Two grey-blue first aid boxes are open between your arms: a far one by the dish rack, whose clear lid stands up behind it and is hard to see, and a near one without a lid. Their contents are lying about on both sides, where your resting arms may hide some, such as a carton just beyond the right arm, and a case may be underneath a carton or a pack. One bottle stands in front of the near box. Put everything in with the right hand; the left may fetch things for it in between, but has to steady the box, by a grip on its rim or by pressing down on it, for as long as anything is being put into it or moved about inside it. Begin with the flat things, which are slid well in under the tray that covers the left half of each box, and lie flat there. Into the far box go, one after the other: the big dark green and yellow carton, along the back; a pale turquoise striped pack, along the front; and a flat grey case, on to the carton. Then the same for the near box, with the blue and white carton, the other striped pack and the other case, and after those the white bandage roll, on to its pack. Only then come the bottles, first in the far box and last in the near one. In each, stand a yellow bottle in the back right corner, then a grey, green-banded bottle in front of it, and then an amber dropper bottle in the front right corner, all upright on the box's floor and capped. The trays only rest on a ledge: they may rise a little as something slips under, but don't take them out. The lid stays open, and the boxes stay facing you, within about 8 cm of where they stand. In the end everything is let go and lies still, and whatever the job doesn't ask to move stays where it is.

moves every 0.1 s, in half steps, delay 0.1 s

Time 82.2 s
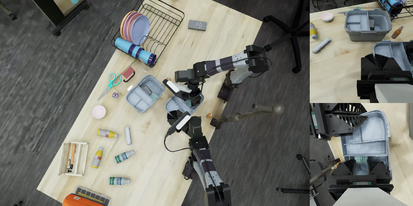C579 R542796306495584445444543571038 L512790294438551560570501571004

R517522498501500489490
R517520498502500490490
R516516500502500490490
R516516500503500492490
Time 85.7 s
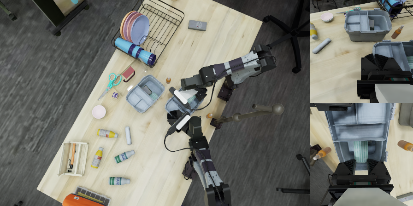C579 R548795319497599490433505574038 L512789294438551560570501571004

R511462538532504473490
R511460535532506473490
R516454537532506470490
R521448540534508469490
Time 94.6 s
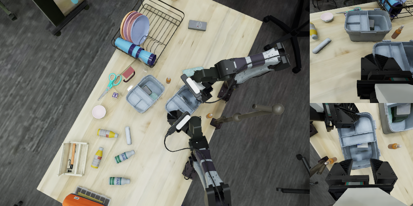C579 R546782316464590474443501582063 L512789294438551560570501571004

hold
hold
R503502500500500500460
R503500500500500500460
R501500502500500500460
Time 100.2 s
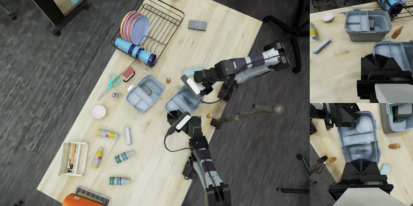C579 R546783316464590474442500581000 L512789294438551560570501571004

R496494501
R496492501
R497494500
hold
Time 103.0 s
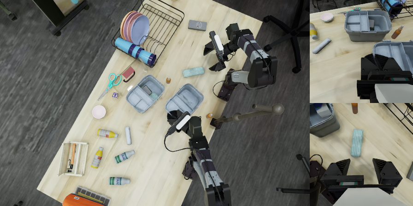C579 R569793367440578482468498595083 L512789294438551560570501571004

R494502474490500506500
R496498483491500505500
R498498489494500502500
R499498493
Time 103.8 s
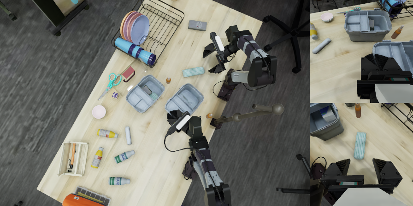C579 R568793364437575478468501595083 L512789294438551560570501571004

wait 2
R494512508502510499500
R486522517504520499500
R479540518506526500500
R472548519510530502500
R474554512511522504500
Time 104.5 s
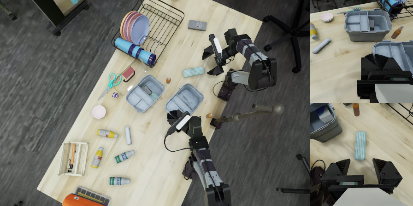C579 R567798362437575481475504597083 L512789294438551560570501571004

R477554510514514504500
R484540511511508504500
R489528509505504503500
R493510516507504502500
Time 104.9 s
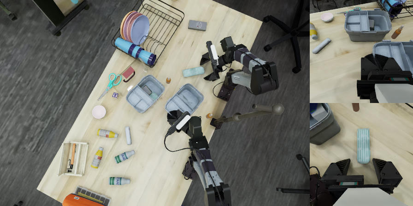C579 R565807358436576484480504598083 L512789294438551560570501571004

R493502519507502502500
R493498519507502502500
R493498516507502502500
R495498515507500502500
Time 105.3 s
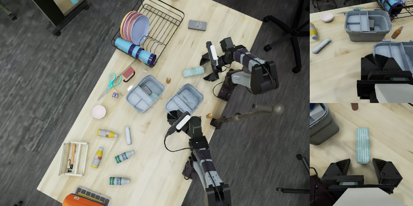C579 R565808358436576485481504598083 L512789294438551560570501571004

R493498514507500502500
R495498512507500502500
R497498508
R498500507
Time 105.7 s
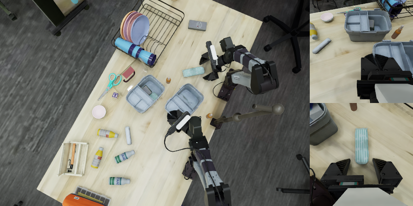C579 R565808359436575486481502598083 L512789294438551560570501571004

hold
hold
hold
hold
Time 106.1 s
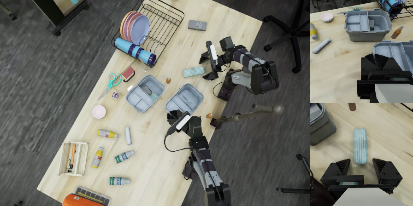C579 R564808360435575487482501598083 L512789294438551560570501571004

hold
R502500499499500498460
R502500499499500498460
R502500499499500498460
R502500499500500500460
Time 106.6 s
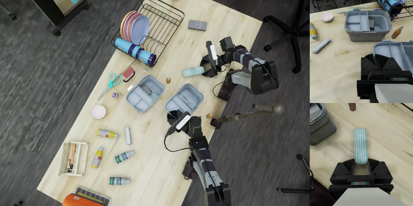C579 R564808360435575487482501598041 L512789294438551560570501571004

R502500499500500500463
R502500499499500498463
R502500499499500498463
R506482479488500495490
R513464460479498491490
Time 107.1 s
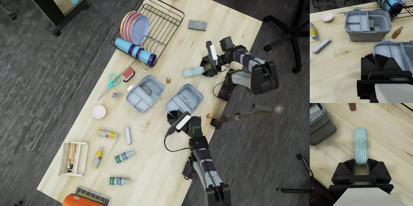C579 R564808360436575487482502598038 L512789294438551560570501571004

R515422453476494484490
R515390456477490480490
R512366453482482473490
R514360443481480466490
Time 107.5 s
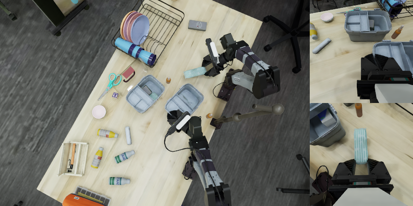C579 R564793356441578478476508597038 L512789294438551560570501571004

R515370429484476456490
R517380425488474449490
R512404421497472447490
R506422427505472448490
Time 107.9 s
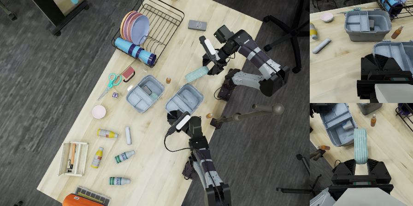C579 R562773346458585468459514590038 L512789294438551560570501571004

R495454433516472457490
R484478445524474466490
R482508457523478478490
R480522467521480487490
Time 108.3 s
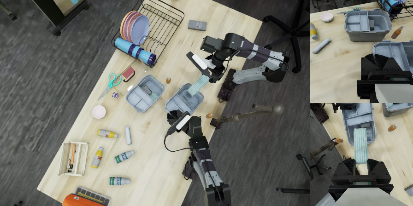C579 R560765331484592465440519578038 L512789294438551560570501571004

R484526485516488494490
R490524495512494495490
R493520504509500498490
R491514508507502499490
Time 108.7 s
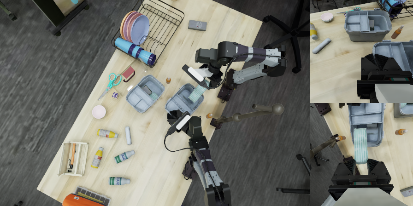C579 R560768326492595469434518573038 L512789294438551560570501571004

R488508510507502502490
R488506510
R488506510
R489504509
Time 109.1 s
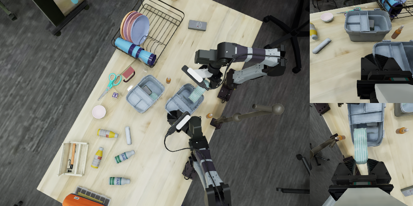C579 R560769326493595470435518573038 L512789294438551560570501571004

R491504508
R494504505
R497502503
hold
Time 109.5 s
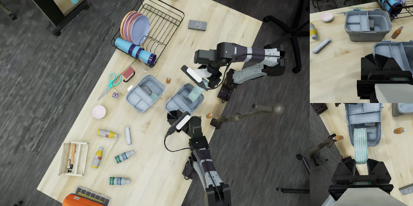C579 R559769327492596472435516574038 L512789294438551560570501571004

hold
hold
R497510500503502497490
R494518500509506495490
R495530491514504488490
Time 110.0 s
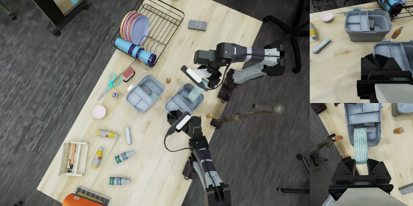C579 R559770327492596473435516574038 L512789294438551560570501571004

R494536484515504484490
R492538478515504484490
R489540478513504484490
R484536475508506488490
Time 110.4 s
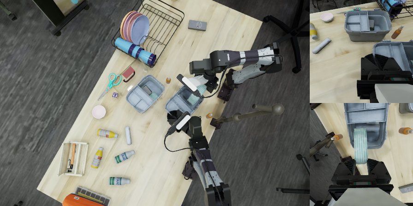C579 R559776323501598480434516574038 L512789294438551560570501571004

R479534473504506489490
R476534468499508493490
R474532467493508495490
R471532467487510498490
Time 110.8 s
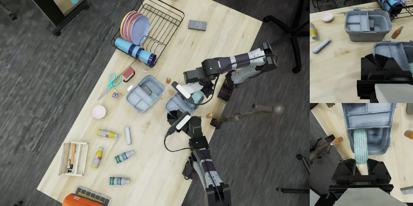C579 R556782318508598482437519575038 L512789294438551560570501571004

R467530462482510500490
R465528459477510504490
R464528457473510505490
R464526457470510508490
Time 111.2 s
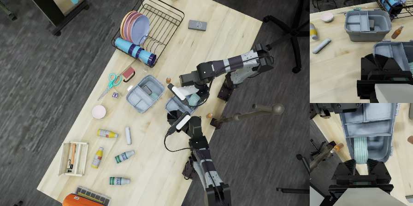C579 R552787314508597476440524576038 L512789294438551560570501571004

R462524459467512507490
R458524460467512507490
R455522460465512509490
R458520460467510510490
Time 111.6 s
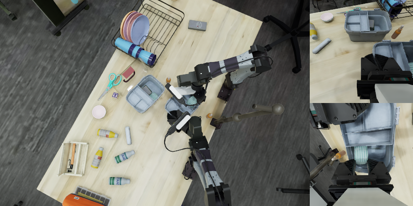C579 R548793310505593464443532576038 L512789294438551560570501571004

R460518463467510510490
R474514472474508506490
R487512482482506500490
R492504488487504500490
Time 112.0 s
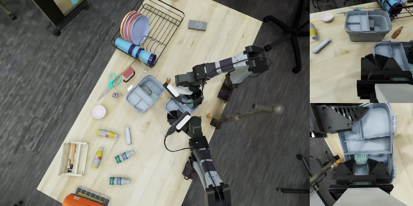C579 R545798306501588453446540574038 L512789294438551560570501571004

R495500491490502501490
R496498493492502499490
R498496494492502499490
R498496494493502498490
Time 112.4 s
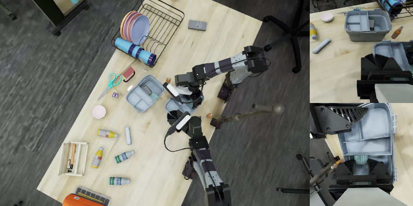C579 R545798306501588452446541574038 L512789294438551560570501571004

R498496494493502498490
R499496496
R499496496
R497496497
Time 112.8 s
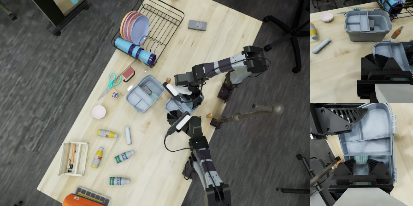C579 R545798305501587450447543573038 L512789294438551560570501571004

hold
hold
hold
hold
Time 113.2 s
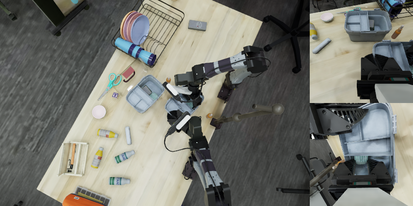C579 R545798305501586449448544573038 L512789294438551560570501571004

R497498500501500502514
R497498500501500502513
R497498500501500502512
hold
hold
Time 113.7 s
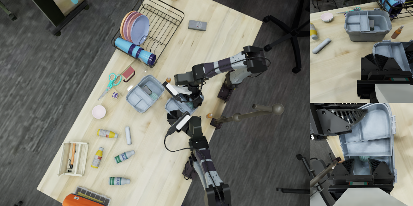C579 R544798305501586449448544573050 L512789294438551560570501571004

hold
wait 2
R506488510503498500500
R517480520504498499500
R508464538520504514500
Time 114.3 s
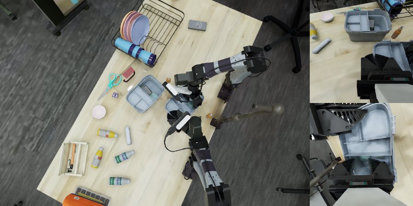C579 R545797305501586449448544573050 L512789294438551560570501571004

R497450555533512530500
R497440558542514546500
R506444556546518550500
R521464540538512541500
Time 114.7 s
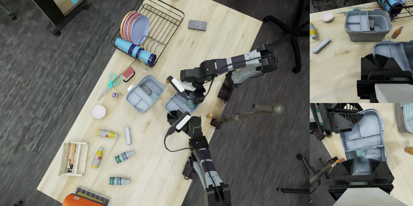C579 R544786311479590463445521581050 L512789294438551560570501571004

R524482532532510531500
R515498524521508519500
R510506515515506511500
R503510513510504505500
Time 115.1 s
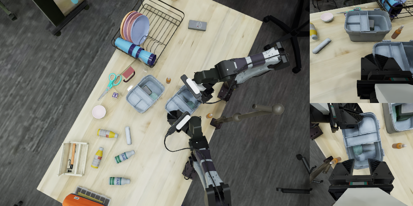C579 R548781313466590471444505583050 L512789294438551560570501571004

R501512510508504503500
R499512511505504503500
R499510508505502503500
R499510508
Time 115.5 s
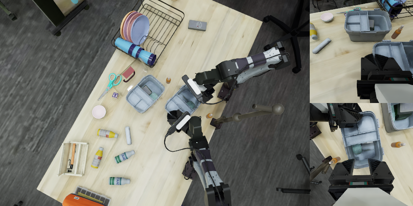C579 R548782313466590473445503583050 L512789294438551560570501571004

R499508508
R498506507
R495502504
R494500500
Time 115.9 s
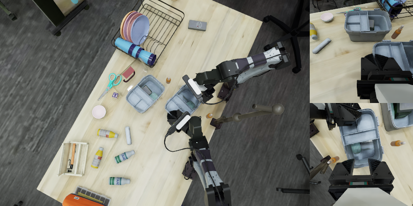C579 R548783314465590475445502584050 L512789294438551560570501571004

hold
hold
hold
hold
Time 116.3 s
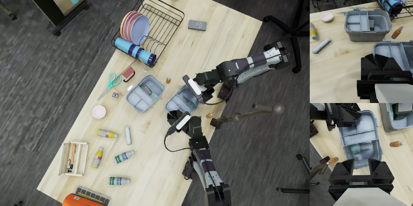C579 R548783314464590476445501584050 L512789294438551560570501571004

R514500517500500494540
R529498531499498490540
R535492557499500490521
R538486572498500494500
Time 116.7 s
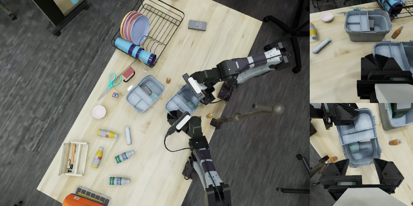C579 R549783318464590477447501585090 L512789294438551560570501571004

R537486587497500497500
R537488592494498500500
R536494606494500502500
R532496615494500505500
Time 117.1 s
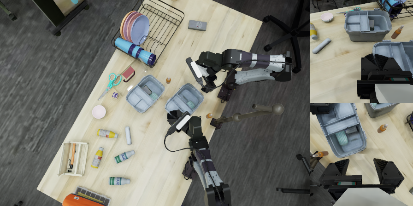C579 R553782339462591482460501592090 L512789294438551560570501571004

R530500624495504510500
R524498630495506512500
R523498638496510517500
R523498646497512518500
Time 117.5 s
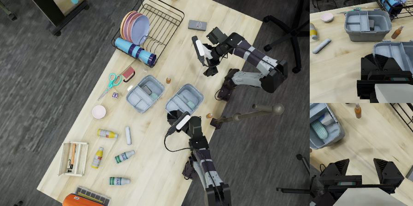C579 R560786365460591487477504597090 L512789294438551560570501571004

R522500652498516523500
R520500656500518524500
R519502655502520524500
R518502656504522526500
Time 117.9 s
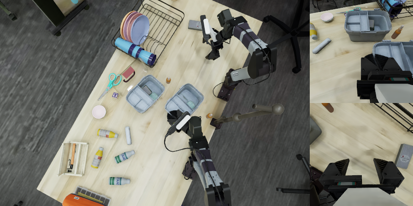C579 R566789388454588492492505600090 L512789294438551560570501571004

R519502642502520524500
R520502631503520521500
R516500618503516521500
R513498610503516521500
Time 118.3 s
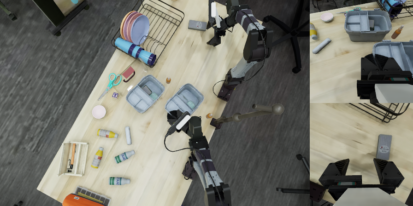C579 R572792412448585501506502600090 L512789294438551560570501571004

R511498599501514520500
R509498587499512517500
R505496559497508515500
R500496537495506512500
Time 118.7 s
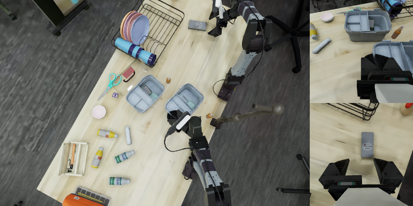C579 R576794430444582509514499599090 L512789294438551560570501571004

R495494512493504511500
R493494504493502511500
R492494499493500511500
R492494499493500511500
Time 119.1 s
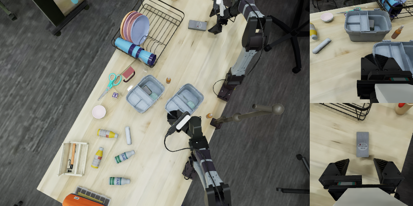C579 R576794432444582510515498599090 L512789294438551560570501571004

R492494499493500511500
R492494499492500509500
R495496497494500508500
R496498493494500505500
R498498491495500504500
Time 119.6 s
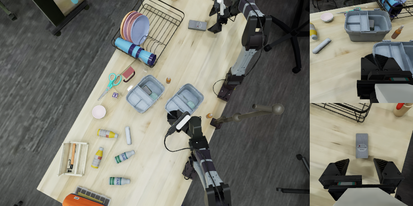C579 R576793432441580509515500599090 L512789294438551560570501571004

R498500494
hold
hold
hold
